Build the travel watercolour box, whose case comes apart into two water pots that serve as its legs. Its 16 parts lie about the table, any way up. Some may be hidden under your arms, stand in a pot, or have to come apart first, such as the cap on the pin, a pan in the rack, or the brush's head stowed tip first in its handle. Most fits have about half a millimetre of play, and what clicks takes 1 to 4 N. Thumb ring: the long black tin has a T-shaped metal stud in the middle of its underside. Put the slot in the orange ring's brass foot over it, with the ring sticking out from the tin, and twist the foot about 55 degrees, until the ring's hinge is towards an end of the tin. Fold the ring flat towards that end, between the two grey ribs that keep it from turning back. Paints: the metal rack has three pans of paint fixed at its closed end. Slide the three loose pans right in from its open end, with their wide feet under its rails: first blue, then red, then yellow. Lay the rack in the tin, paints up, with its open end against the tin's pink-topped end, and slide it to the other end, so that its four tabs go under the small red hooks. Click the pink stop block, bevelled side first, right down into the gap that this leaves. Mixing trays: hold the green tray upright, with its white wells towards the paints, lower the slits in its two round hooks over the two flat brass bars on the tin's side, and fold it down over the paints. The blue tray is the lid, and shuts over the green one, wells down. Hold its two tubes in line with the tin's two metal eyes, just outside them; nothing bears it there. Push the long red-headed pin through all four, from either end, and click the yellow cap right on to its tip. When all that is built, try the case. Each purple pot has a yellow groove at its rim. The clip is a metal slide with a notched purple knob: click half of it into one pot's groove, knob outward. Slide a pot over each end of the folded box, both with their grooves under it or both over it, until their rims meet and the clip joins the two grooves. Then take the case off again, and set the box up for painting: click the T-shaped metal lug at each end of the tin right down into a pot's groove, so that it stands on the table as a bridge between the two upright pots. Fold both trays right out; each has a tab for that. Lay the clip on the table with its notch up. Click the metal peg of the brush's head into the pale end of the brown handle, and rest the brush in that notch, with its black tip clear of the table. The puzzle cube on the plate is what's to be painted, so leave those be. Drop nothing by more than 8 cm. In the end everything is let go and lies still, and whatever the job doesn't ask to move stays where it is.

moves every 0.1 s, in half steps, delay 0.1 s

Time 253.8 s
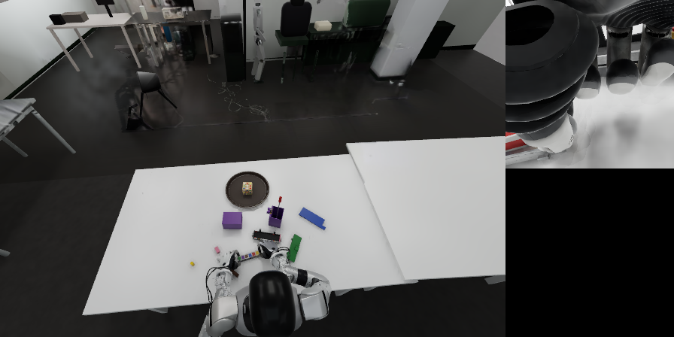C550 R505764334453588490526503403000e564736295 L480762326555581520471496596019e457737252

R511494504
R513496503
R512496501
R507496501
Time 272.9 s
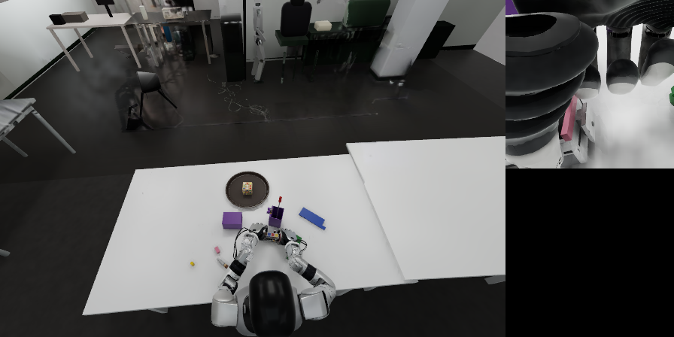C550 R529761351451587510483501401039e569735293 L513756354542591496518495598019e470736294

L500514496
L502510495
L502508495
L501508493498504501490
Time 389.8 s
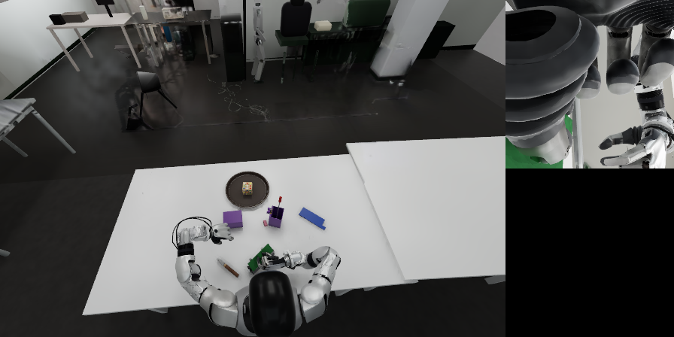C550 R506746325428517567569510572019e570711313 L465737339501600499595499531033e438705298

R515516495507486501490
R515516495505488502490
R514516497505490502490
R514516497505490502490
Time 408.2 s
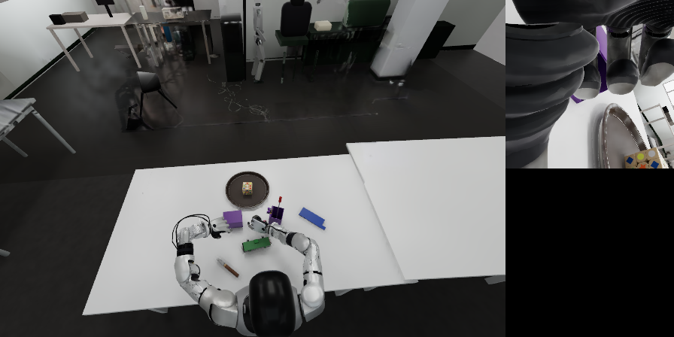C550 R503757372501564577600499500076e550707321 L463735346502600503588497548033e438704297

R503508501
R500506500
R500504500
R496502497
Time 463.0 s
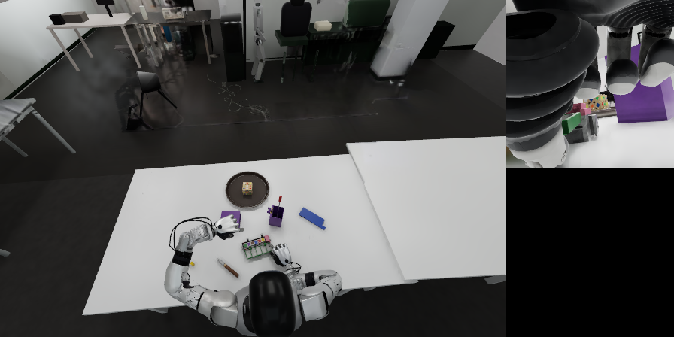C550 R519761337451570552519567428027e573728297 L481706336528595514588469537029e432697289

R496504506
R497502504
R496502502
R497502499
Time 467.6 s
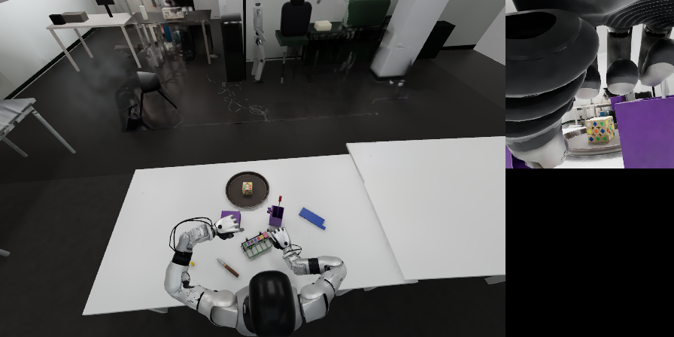C550 R517742348449572547522564426027e576716306 L481706336528595514588469537029e432697289

R501490506
R501492506
R500494504
hold
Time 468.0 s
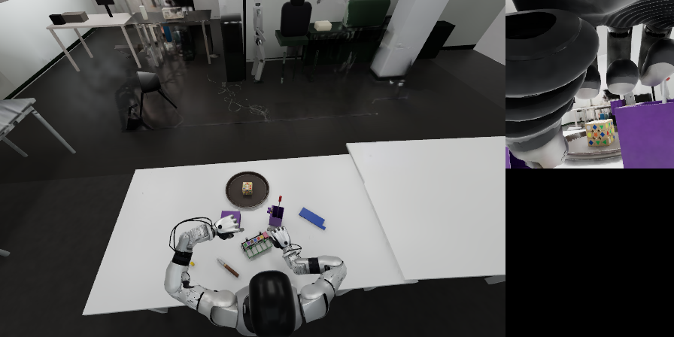C550 R517741349449571548521565427027e576716306 L481706336528595514588469537029e432697289

hold
hold
R498504492504498496510
R494508483510494493510
R488514470520488486506
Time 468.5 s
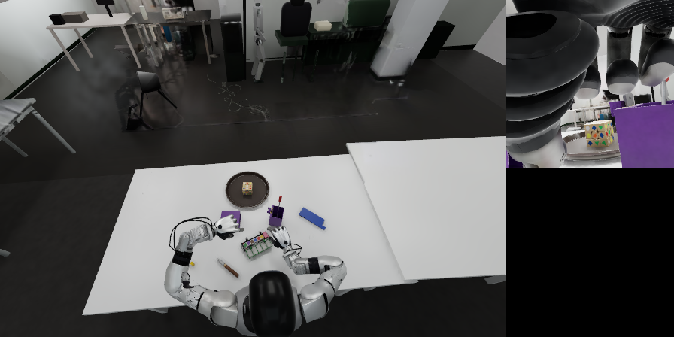C550 R517741349450571549522565428033e576716306 L481706336528595514588469537029e432697289

R483518461524486481500
R483520461523486480500
R487518464522486482500
R494528465514492488500
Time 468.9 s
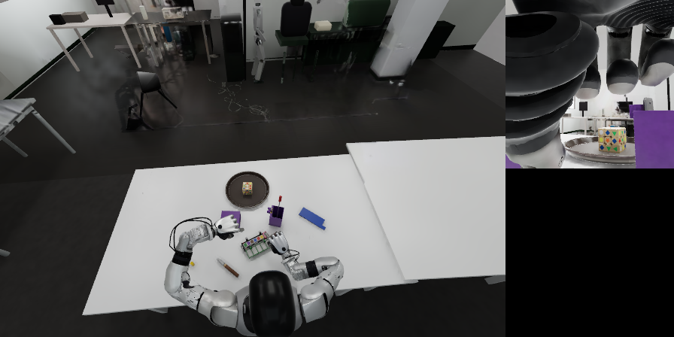C550 R514744343453570554534571438035e574718306 L481706336528595514588469537029e432697289

R499538467508496494500
R502548468
R504550471
R501552479
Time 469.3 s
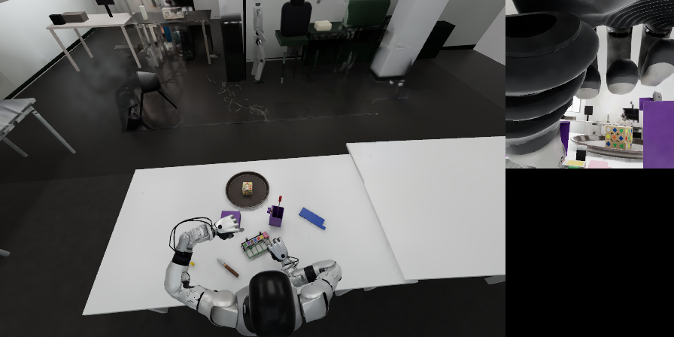C550 R514750338454569557538573442035e573722304 L481706336528595514588469537029e432697289

R499552485
R495544494
R494536501
R490524507
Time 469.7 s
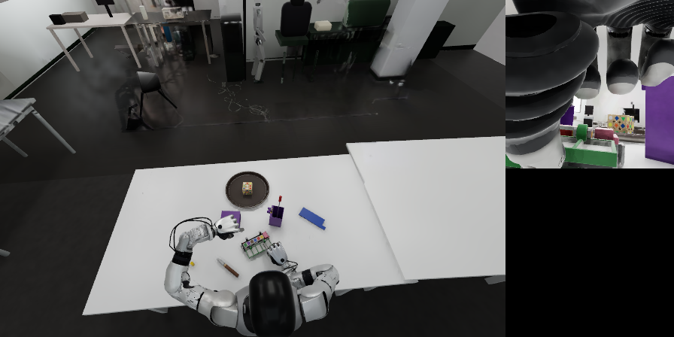C550 R513758337454568557538573443035e571727302 L481706336528595514588469537030e432697289

R487518511
R487512513
R484508517
R488504512
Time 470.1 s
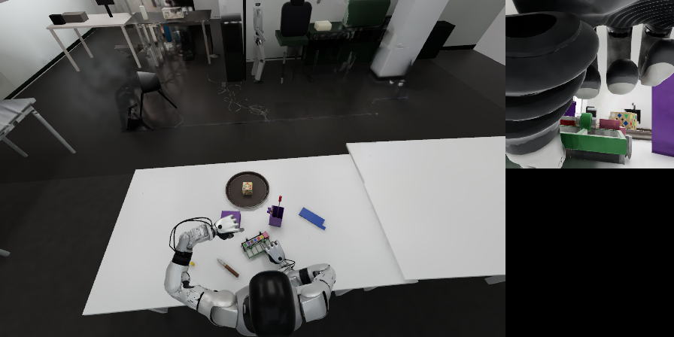C550 R511760340454568557538573444035e568728303 L481706336528595514588469537030e432697289

R493502508
R497498504
R496494502
R496488497
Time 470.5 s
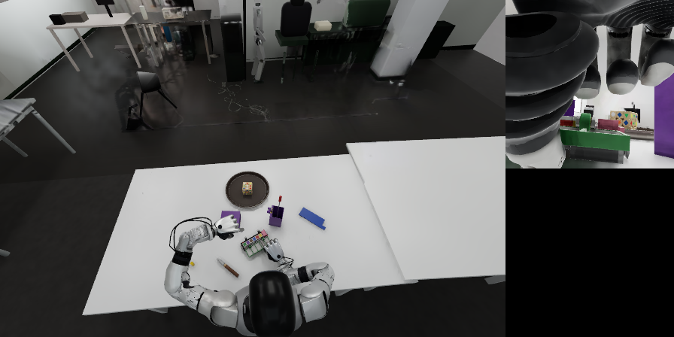C550 R510759342455568557538573443036e567728304 L481706336528595514588469537030e432697289

R497482495
R499480494
R498480492
R498480492
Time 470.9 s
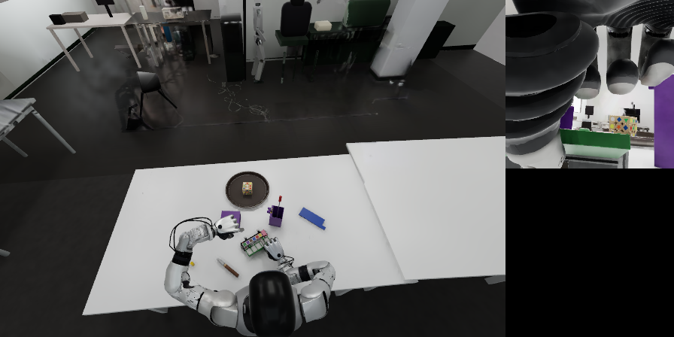C550 R510756342455568557538573443036e568726305 L481706336528595514588469537030e432697289

R497478495
R496478497
R495480498e506494499
R496488496e505500497
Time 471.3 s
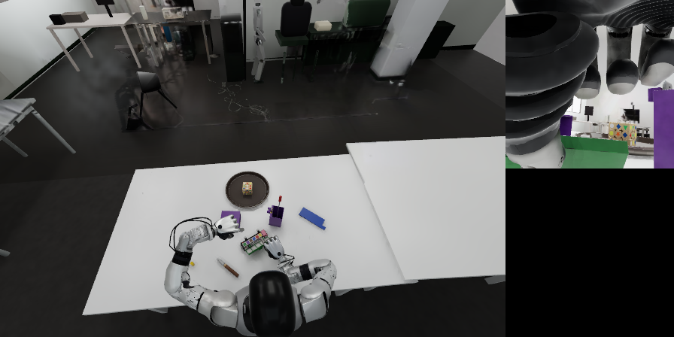C550 R510752342455569557538572442036e569724306 L481706336528595514588469537030e432697289

R495488498
R496496496
R497500495
R497500495
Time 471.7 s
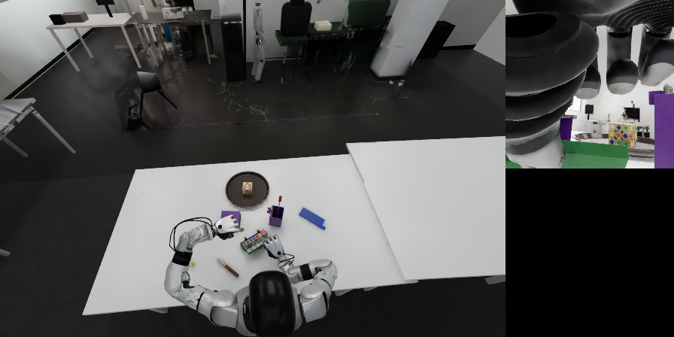C550 R510751342455569557538572442036e569724306 L481706336528595514588469537030e432697289

R497500495
R498500496
hold
hold
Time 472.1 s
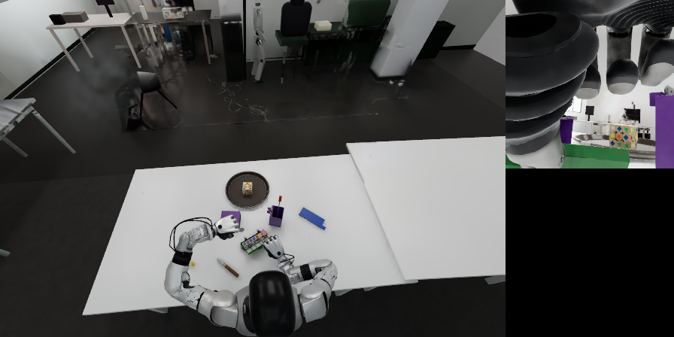C550 R510750342455569557538573443036e569724306 L481706336528595514588469537030e432697289

hold
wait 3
L500510500496492497513
L498518501495486494513
L497526499493476490507
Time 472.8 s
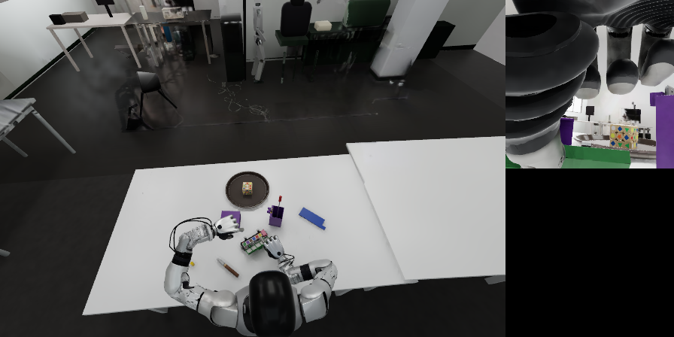C550 R510750342454569557538573443036e569724306 L480708336529595513586469540037e432697288

L498528501492470488500
L498530501491466487500
L498528501492464484500
L496528502492464484500
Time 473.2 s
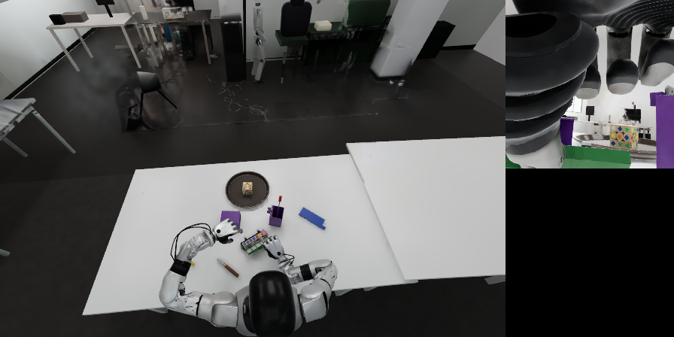C550 R510750342454569557538573443036e569724306 L479714335534594511574467558039e430698280

L498528501492464484500
L498528501491464482500
L498528501489462483500
L496528502489462483500
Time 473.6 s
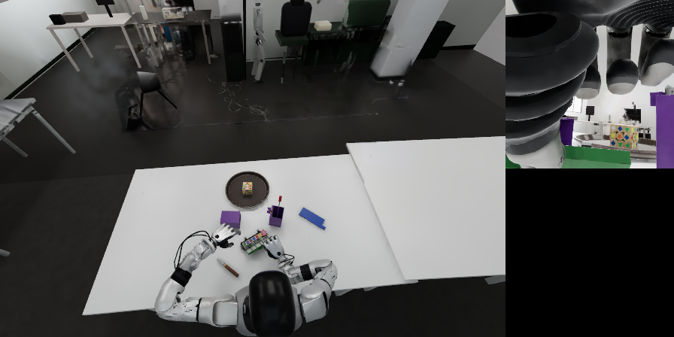C550 R510750342454569557538573443036e569724306 L478721335540591512555466576039e429697274

L495530503490462485500
L494534501490462485500
L496536500488462486500
L497540499487462482500
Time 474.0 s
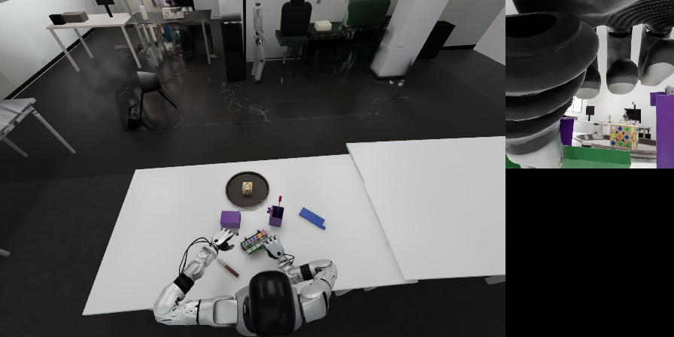C550 R510750342454569557538573443036e569724306 L477727335546587516531467589039e428697271

L496540500487462482500
L495544498486462485500
L495544498484462486500
L496546497484462486500
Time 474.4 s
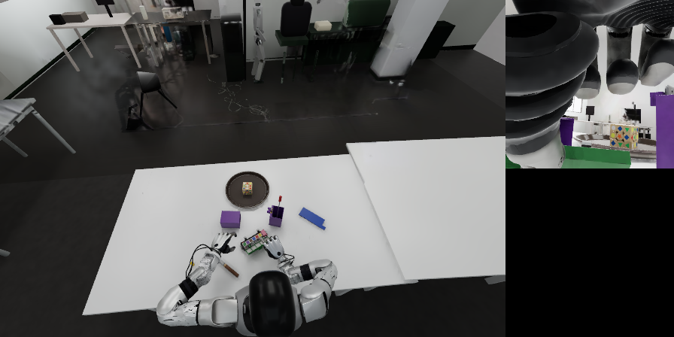C550 R510750342454569557538573443036e569724306 L476733336551583521505473596039e429704271

L496548497486462485500
L496550497486462485500
L498552496484462486500
L501554497484464486500
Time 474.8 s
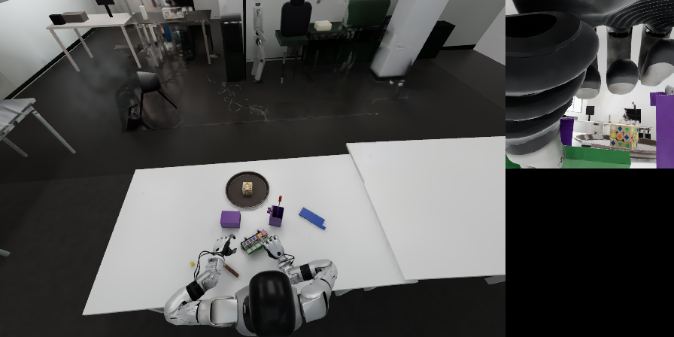C550 R510750342454569557538573443036e569724306 L476742336555579526479483596040e432714272

L502556499485464487500
L500538500490476494500
L500536500491482495500
L503532501494484496500
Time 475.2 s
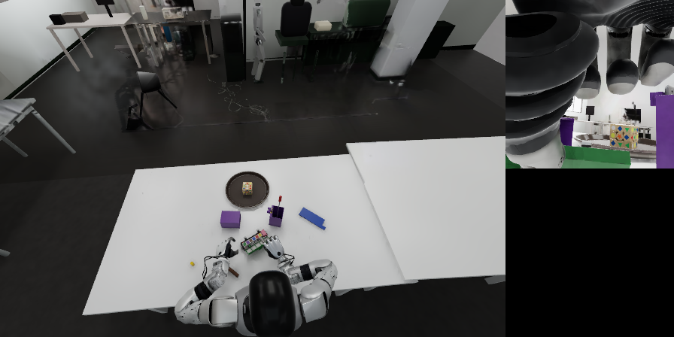C550 R510750342454569557538573443036e569724306 L476749337556577530460493591040e437724273

L507532501495484494500
L506526499496488497500
L506520499497494499500
L509516500500496500500
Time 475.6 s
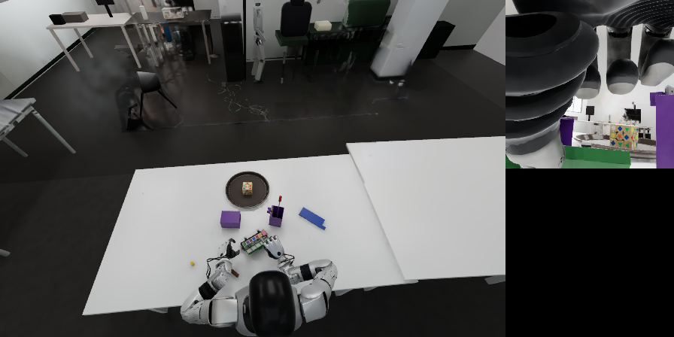C550 R510751342454569557538573443036e569724306 L477754337556576532452498587040e441728274

L510516502500498500500
L511514504500498500500
L511514504
L510506502502500499500
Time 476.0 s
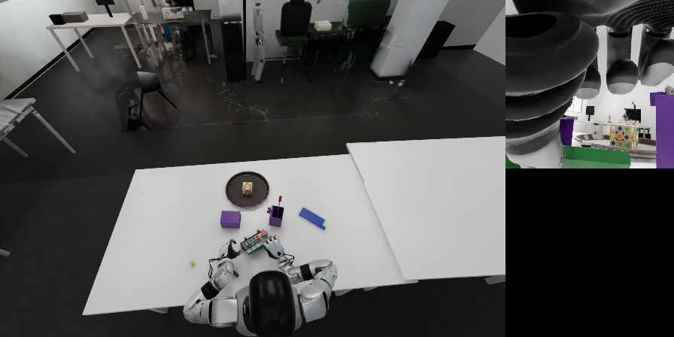C550 R510751342454569557538573443036e569724306 L477758338556577532449501586040e442730274

L507502501
L509498500
L506498499
L506496499
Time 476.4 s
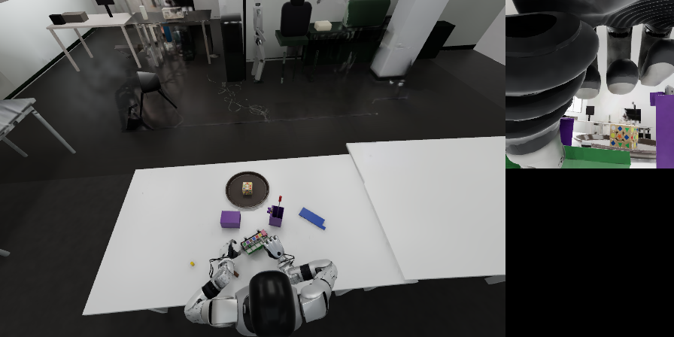C550 R510751342454569557538573443036e569724306 L478759338556576532448501586040e443731274

L506496499
L506498499
L506498499
L504498498
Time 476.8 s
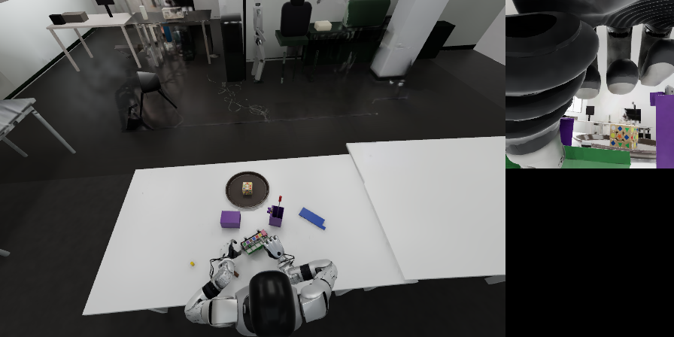C550 R510751342454569557538573443036e569724306 L478758338556576533449500586040e443731274

hold
hold
hold
hold
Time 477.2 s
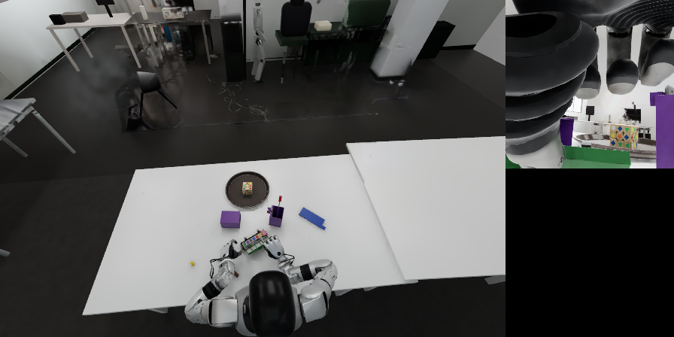C550 R510751342454569557538573443036e569724306 L479758338556576533449500586040e443731274

L504506504
L511510508
L508512507
L505512506
L505512506
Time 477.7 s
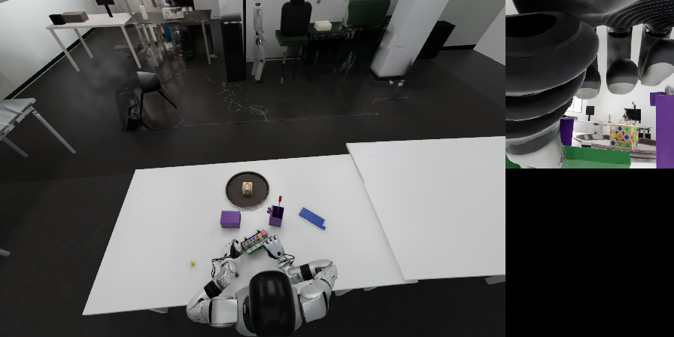C550 R510751342454569557538573443036e569724306 L480759339556576533449500586040e445732275

L508514507
L508514507
L508514507
L504510504
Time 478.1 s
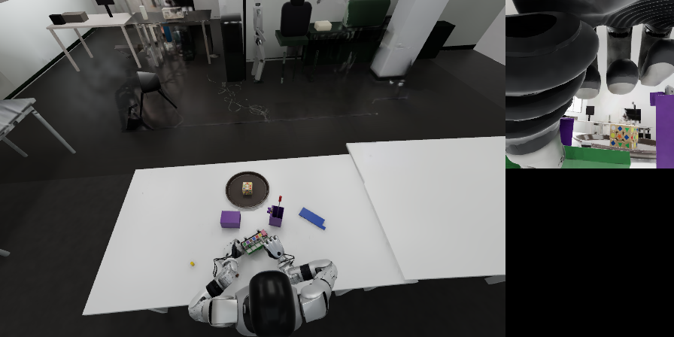C550 R510751342454569557538573443036e569724306 L482762340556576533449500586040e446733276

L502506504
hold
L501502502501498502460
L501502502501498502460
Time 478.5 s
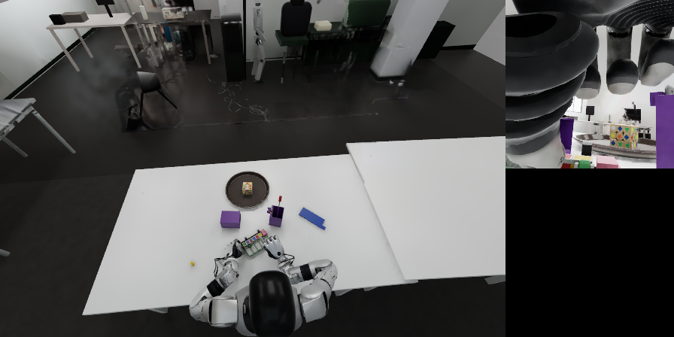C550 R510751342454569557538573443036e569724306 L482762340556576533449500586029e447733276

L500502500500500500484
hold
hold
hold
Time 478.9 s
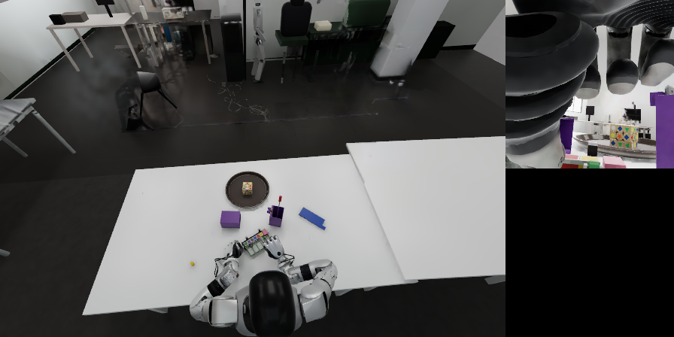C550 R510751342454569557538573443036e570724306 L482762340556576534449499586000e447733276

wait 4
R504496498500488500500 L494486496
R509494496500476500500 L487470491
R513504491500480500500 L485458492501502502500
R513514485501488502500 L489454496499504503500
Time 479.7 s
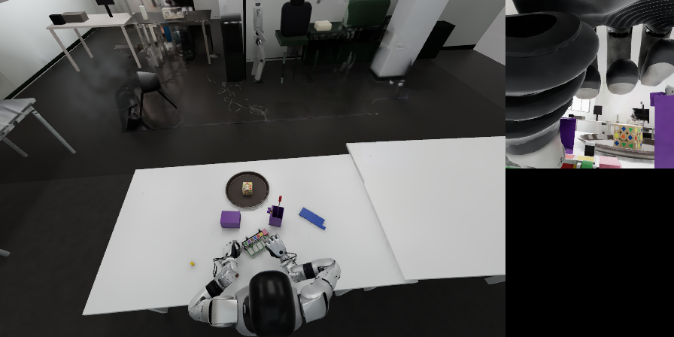C550 R512750342451569553543572445036e572721306 L480760340555576533449499586000e445732277

R513522489 L499454516495514509540
R515528495 L507452532494520514540
R511532499 L518462545491528522540
R507532501 L526478547487530524540
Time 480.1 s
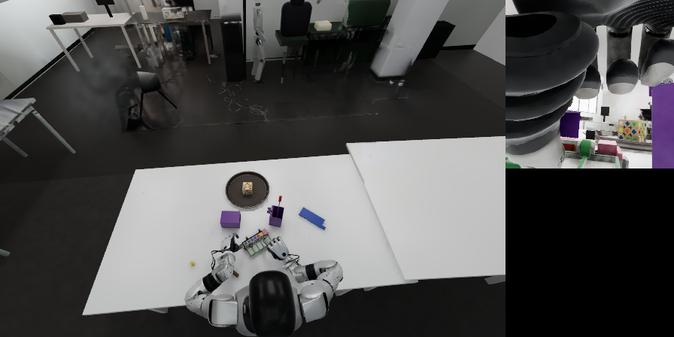C550 R514755340449569552544573447036e574722304 L481750344553580528458496591039e443726285

R502528504 L527492554485530528532
R498524505 L528500557484530526515
R492516511 L530506561485530528505
R489510514 L531510563486532527500
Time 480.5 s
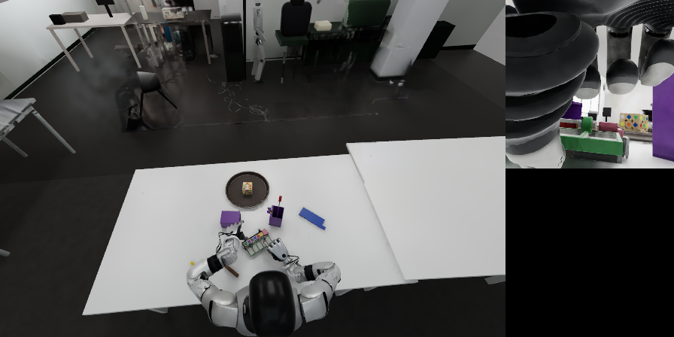C550 R514759340448568552544573448036e572724304 L487746354543589513478497598075e445715300

R487504518 L533514566489532528500
R486500521 L532520569489532528500
R489498519 L531530563493528526500
R492498515 L520534555495522525500
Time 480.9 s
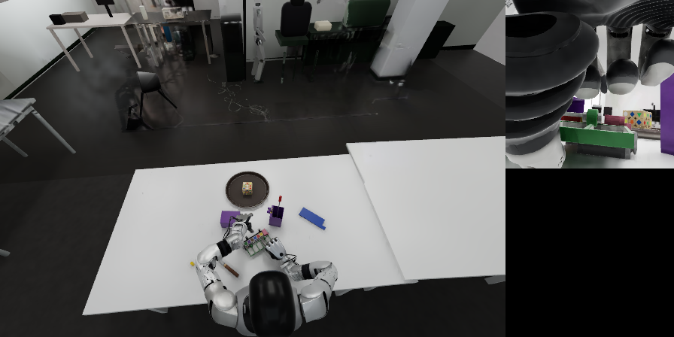C550 R511760342448568552544573448036e570725305 L495749365530595497500503600075e454708310

R495498512 L508524538497514517500
R497496508 L498520523503506510500
R499496507 L497520513
R499496507 L504520507
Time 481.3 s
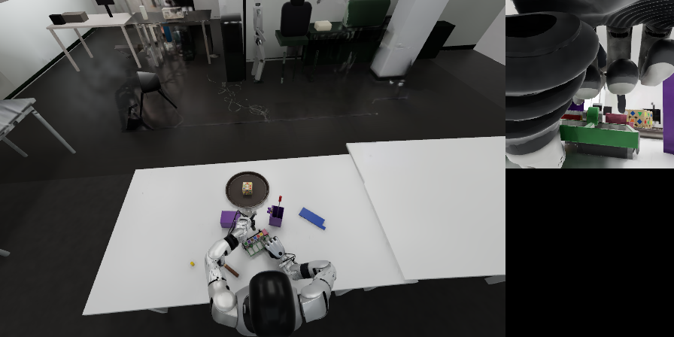C550 R510761343449568552545573448036e569725305 L498756369521597492509507599075e462708313

R499496507 L504516507
R499496507 L497506508
R500496504 L497502508
L501502506
